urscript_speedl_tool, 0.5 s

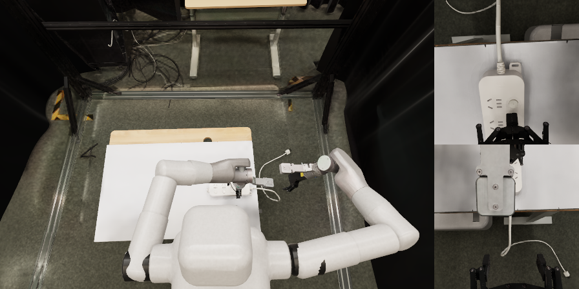R 317 1196 330, -50 87 -1, -2 0 100, 69. L 105 1296 310, 1 100 2, 2 2 -100, 0. Camera 1368, 0 92 39, 100 0 0

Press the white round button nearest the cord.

speedl(in_tool([0.000, 0.000, 0.000, 0.00, 0.00, 0.00]), a=5) # right
rq_move(0) # right
speedl(in_tool([0.023, 0.000, 0.019, 0.00, 0.00, 0.00]), a=5) # left
rq_move(255) # left
